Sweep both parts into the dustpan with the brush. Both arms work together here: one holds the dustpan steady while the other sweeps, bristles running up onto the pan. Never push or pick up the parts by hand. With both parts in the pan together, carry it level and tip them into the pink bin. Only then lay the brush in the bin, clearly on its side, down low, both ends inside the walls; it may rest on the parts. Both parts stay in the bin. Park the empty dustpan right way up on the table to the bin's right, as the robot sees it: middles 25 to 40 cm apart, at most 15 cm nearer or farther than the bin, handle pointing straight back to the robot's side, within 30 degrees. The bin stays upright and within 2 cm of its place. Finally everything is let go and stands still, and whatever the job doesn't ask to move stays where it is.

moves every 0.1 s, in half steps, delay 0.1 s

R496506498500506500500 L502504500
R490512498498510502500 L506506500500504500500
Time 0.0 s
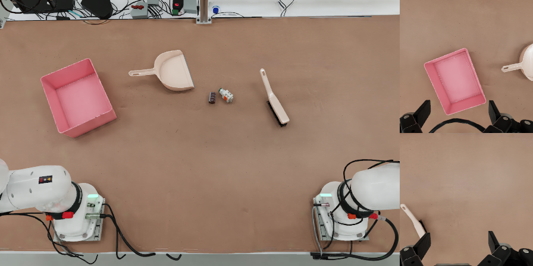C569 R647639421507600504600493501089e637590300 L368646414499600497599502513089e371591297

R478526494498526504500 L514516502502508498500
R466538490496538506500 L522524504504512498500
R454550488496548508500 L534536506506520496500
R446556488496552508500 L544544506508524494500
R444558488496554510500 L550550502510530492500
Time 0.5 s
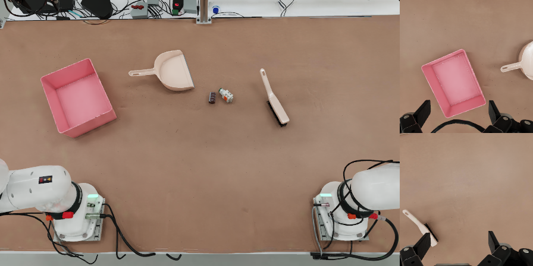C569 R643645419506600500598494483089e636590301 L371649415499600498600501508089e372591297

R444558486496556510500 L552552498510532492500
R446556486496556510500 L552550494512532494500
R448556486496558510500 L552548492512532494500
R446556484496558510500 L554548490512532494500
R446556484496558510500 L554548490512532492500
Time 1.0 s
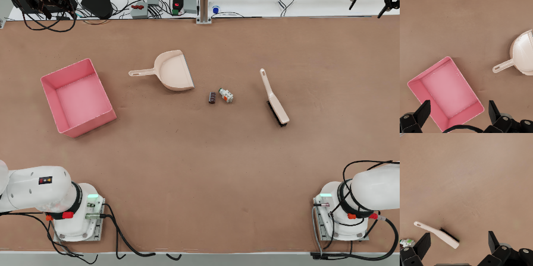C569 R634656417501600495587497451089e635590301 L380660418503600503599497490089e373590296

R446554484496558510500 L554548492512532492500
R446554482496558510500 L552550492512532492500
R446552482498558510500 L552550494512532494500
R444552480498558510500 L552548494512532494500
R444552478498558512500 L552548494512532494500
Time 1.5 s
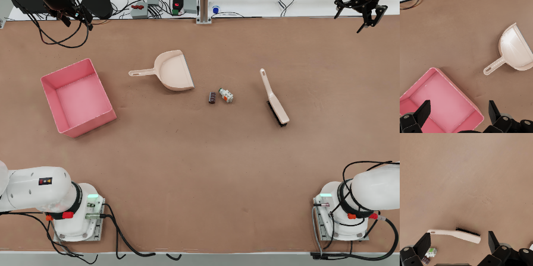C569 R625668415494599492565498424089e635590300 L390671419509599507596494471089e374590295

R444550474500558512500 L552546496512532492500
R446548472500558512500 L552548496512532492500
R448546470502558510500 L552548498512532492500
R446542466502558510500 L554550502510532492500
R446542466502558512500 L556552504510532492500
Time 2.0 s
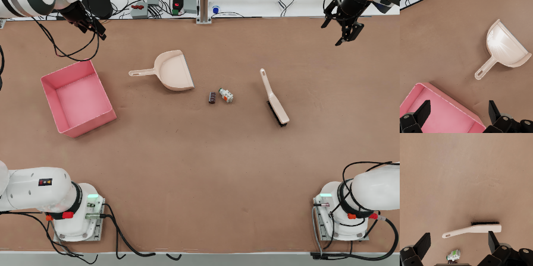C569 R616680414486599494534499406089e634590299 L399681419514598511588492453089e375590295

R446540464502558512500 L556554508510532492500
R448542466504558512500 L556556510512532492500
R450542466504558512500 L556558510512532492500
R448542466504558512500 L556558510510532492500
R450540466506558510500 L556556508510532492500
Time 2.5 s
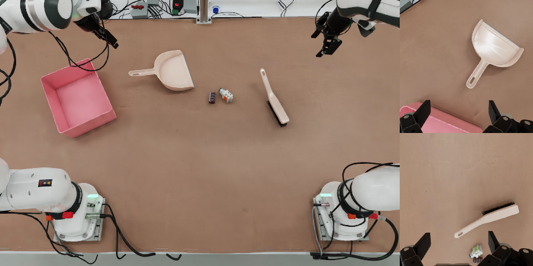C569 R607691411479598500500500400089e633589296 L409692420521597513577492437089e375591298

R450540466506558510500 L556554510510532492500
R450540466506560510500 L556554510512532492500
R450540466506560512500 L556554510512532492500
R452538466508558512500 L556556510512532492500
R454538468508558512500 L556556510510532492500
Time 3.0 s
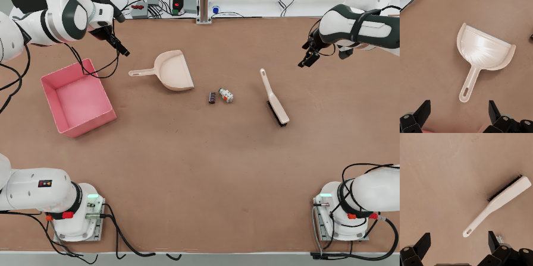C569 R598702408476597511464502407089e632589294 L418702421527595514563493423089e376593304

R456538468508558510500 L556556510510530492500
R456538468508558510500 L556554512512530492500
R456538470508558510500 L558554514512530492500
R454540472508558512500 L558554514512532492500
R456542476508556510500 L556550514510530492500
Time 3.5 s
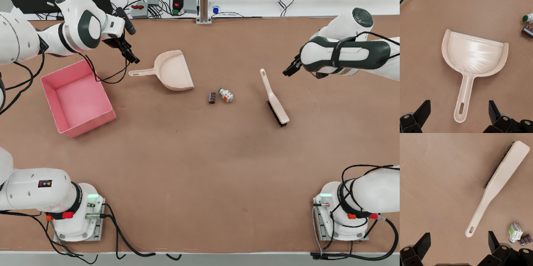C569 R589712405478595524434503425089e629589293 L428713422533593513547495412089e377597312

R462544480506550510500 L550542516510526492500
R470540488504540506500 L542530518508520492500
R476534492504534506500 L534520518508516494500
R480528498504530504500 L526512516506512494500
R482524498504524504500 L522506516506510496500
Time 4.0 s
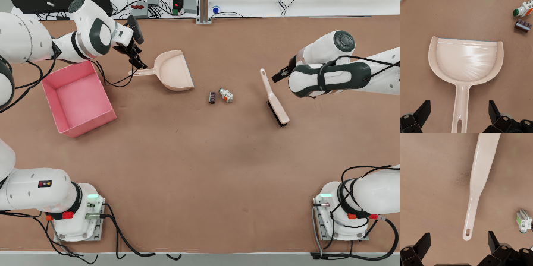C569 R582719401481593533416502446089e627589295 L435721422537592511535498406089e377601318

R484520498504520504500 L518504514506508496500
R488516498504520502500 L518504514504508496500
R490512498502518500500 L514502512504506496500
R488510496502518500500e448506488 L514502512504506496500
R486510496502518502500e444508486 L516504512504506496500
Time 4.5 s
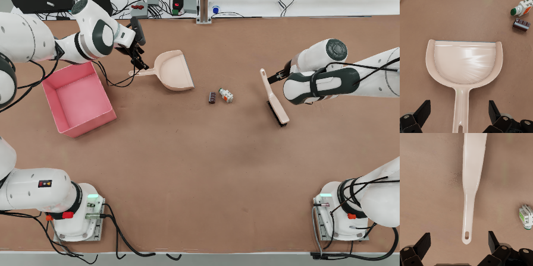C569 R580723401482592535411500455089e623591297 L437723422538592511531498405089e377602320

R486510500504518502500e448508488 L516502512504506496500
R490506502504512500500 L514502512504506496500
R496504508504506498500 L510500512504504496500
R506502510504504498500 L508498512504504496500
R508498512502506500500 L508496512504502496500
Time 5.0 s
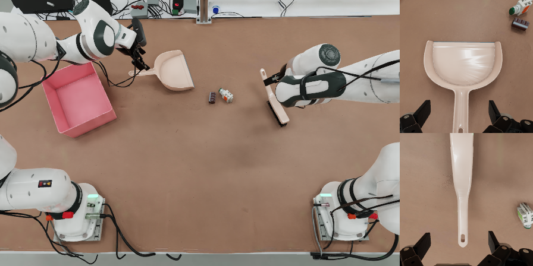C569 R577724399484592537408500460089e617591295 L437724423539592511529499404089e377602321

R506496512 L508496512
R504496510 L506496510
R498498508 L504498506
R496498506 L502500504
R496500504
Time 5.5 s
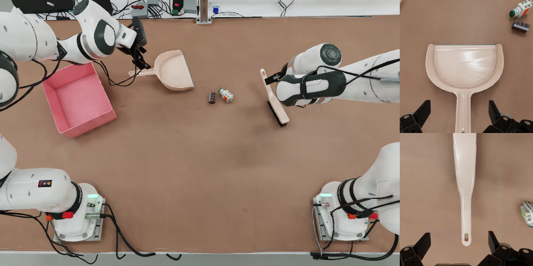C569 R579724400485591537408500462089e617591295 L439724424540591512528500404089e377603321

hold
hold
hold
hold
hold
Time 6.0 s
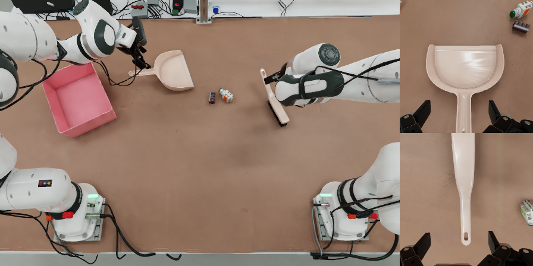C569 R578724400485591538407500463089e616592295 L439724424540591512528500404089e377603322

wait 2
R498510500 L498512498
R496518500 L498524498
R494542504502498500494 L496552496500500500494
R494560508502496496494 L496574494500500500494
R496576512502494496489e444538558 L494590490500500500490
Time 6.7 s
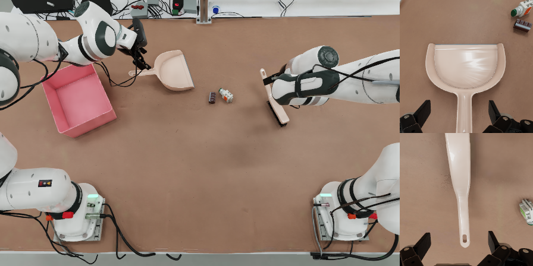C569 R577727400484591538406498465086e614593297 L438727425541591512529500404086e377604323

R496578516500494494495 L494590490
R494562516500494496495 L496570490
R490550518500494496500 L498556492
R492536516 L498542492
R492526514 L500534494
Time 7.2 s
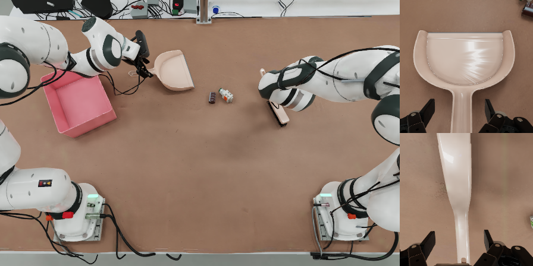C569 R577739400486592537406500465078e606599305 L438741424541591512529500404079e376610330

R494516510502494500500 L500528494
R496512510502494500500 L502526496
R496510508502494500500 L504522498
R496510508504494500500 L504522498
R496506508504494500500e518506526 L504516500
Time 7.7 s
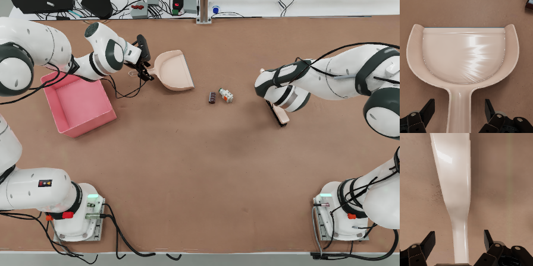C569 R576744401486592537406500465078e605602310 L438746423541591512529500404079e376613333

R498508510502494500500 L506516502
R500508510 L508518502
R500502510 L508514502
R498498508502494500500 L508510502
R496494508504494500500 L506506502
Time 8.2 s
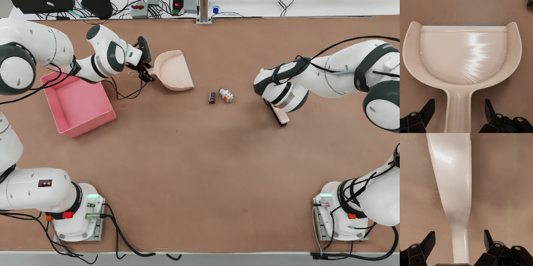C569 R576747401486592537406500465078e606603314 L438749423541590512529499404079e376614334

R496492508504494500500 L504504500
R496490508504494500500 L504504500
R498490508502494500500 L504504500
R498492508502496500460 L504504500500502502460
R498494504502496500460 L502504500500502502460
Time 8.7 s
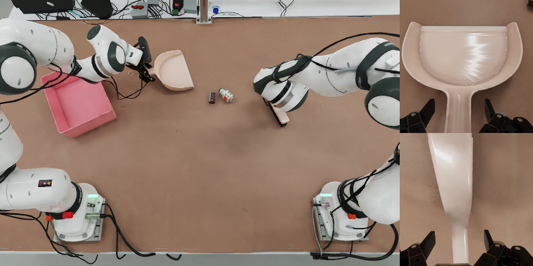C569 R576747402486591538407501464078e607604316 L439749423541590512529499404078e376615335

R498496500500498500460 L500502500500502502460
R500496498500500500460 L498502500500502502460
R500498498500500500460 L496502500500500502460
R500498498500500500463 L494502500500500502463
R500498498500500500475 L496502500500500502468
